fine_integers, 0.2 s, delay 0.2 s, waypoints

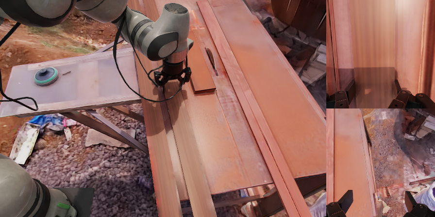R 348 -541 385, 46 0 -89, -3 -100 -2, 88. L 476 100 9, 0 0 -100, 17 -99 0, 67. Camera -132 129 726, 58 1 -82, 1 -100 0
34767,-54098,38464,-30390,567,-7457,8820,47607,9999,880,-31302,-2676,25,6707

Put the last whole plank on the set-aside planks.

34767,-54098,38464,-30390,567,-7457,8820,47599,9998,1280,-31287,-2522,44,2688
